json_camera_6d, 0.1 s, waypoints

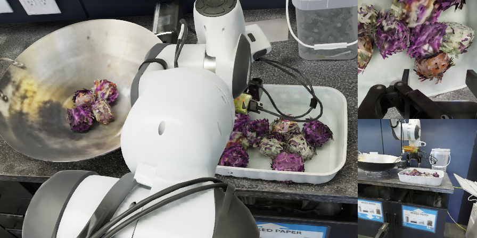R 128 -51 992, 20 41 89, -90 -27 33, 79. Camera 873, -21 -59 -78
{"arm": {"position": [0.128, -0.051, 0.992], "rotation": [-0.378, 0.870, -0.317, -0.904, -0.274, 0.327], "gripper": 0.079}}

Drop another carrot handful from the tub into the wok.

{"arm": {"position": [0.144, -0.037, 1.057], "rotation": [-0.373, 0.880, -0.295, -0.904, -0.274, 0.327], "gripper": 0.078}}
